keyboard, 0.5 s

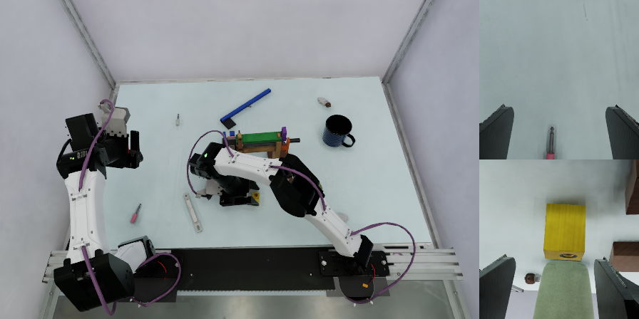R 21 921 393, 35 94 -4, 5 2 100, 50. L -340 751 454, 11 71 69, 99 0 -16, 60. Camera 961, -2 87 50, 100 3 0

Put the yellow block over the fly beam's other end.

R> f12
